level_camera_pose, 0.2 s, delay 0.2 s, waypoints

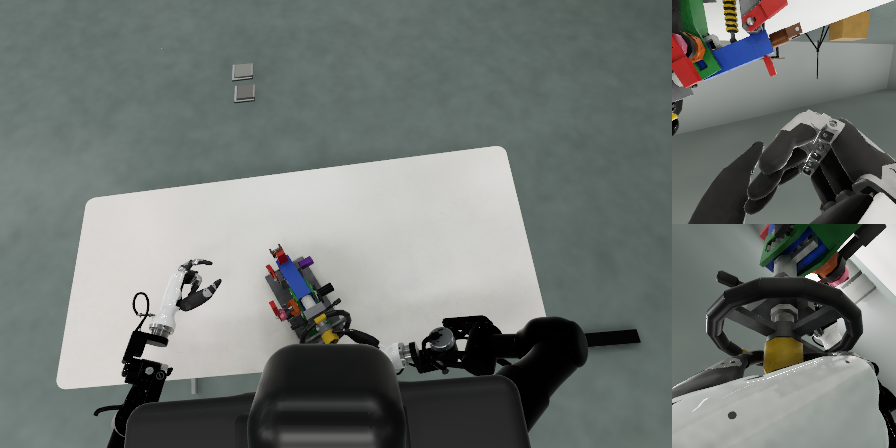R -31 1049 196, -81 -16 57, -51 68 -53, 30, tips -36 119 222, -30 166 204, -40 120 159, -60 125 150, -80 130 142. L -299 1015 340, 85 1 53, -53 -4 85, 42, tips 36 115 225, 30 174 207, 41 123 159, 61 128 151, 82 135 145. Camera 1224, -1 91 41, 100 2 0
R492762299419484557449568447030t500500500i500500500m500500500r500500500l500500500 L425754335585501553447496585042t500500500i500500500m500500500r500500500l500500500

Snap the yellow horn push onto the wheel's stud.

R492763300419484556449567446000 L425754335585501552448496585044t500502500
